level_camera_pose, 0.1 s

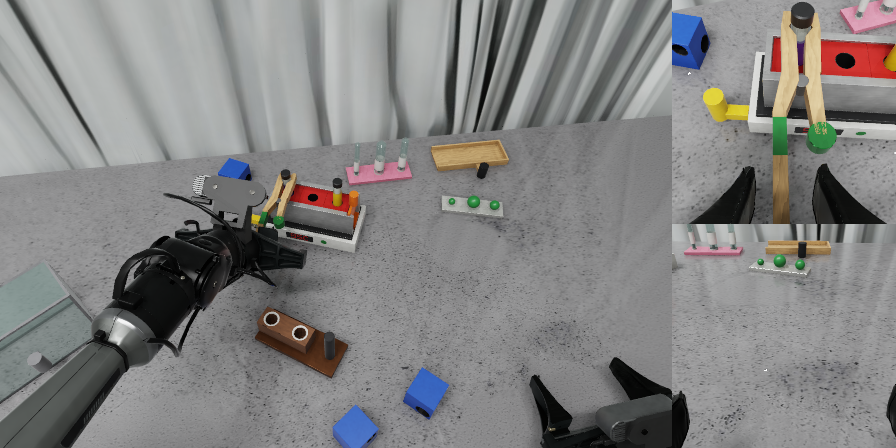R 307 602 214, -19 25 95, 98 -3 20, 100. L -110 554 402, 17 64 75, 98 -2 -20, 30. Camera 657, 0 80 60, 100 0 0
R577651304481525595598497520100 L472639350517564575598498480030

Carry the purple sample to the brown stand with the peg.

L472639350517565575598498480030
